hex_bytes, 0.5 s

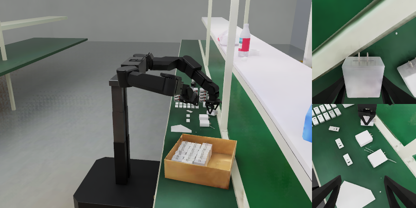R 232 637 1756, 39 75 54, 80 0 -59, 72. L 409 778 1972, -1 100 -2, -64 -2 -77, 53. Base. Camera 807, 0 34 94, 100 0 0

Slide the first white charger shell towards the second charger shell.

80080080080080080046E7A87C97EE8037D8C7BDE5800800800
